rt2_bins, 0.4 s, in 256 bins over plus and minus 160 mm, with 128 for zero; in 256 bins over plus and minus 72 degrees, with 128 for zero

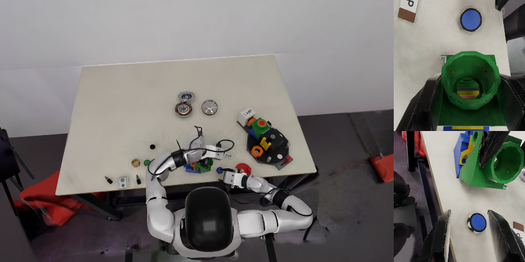R 233 -93 65, 43 77 -47, 89 -27 37, 39. L 293 -33 81, -5 -27 -96, -98 19 -1, 47. Camera -100 35 1049, 49 -3 -87, -5 -100 0

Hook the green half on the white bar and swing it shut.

0 128 128 128 128 128 128 134 131 143 132 104 132 128 155
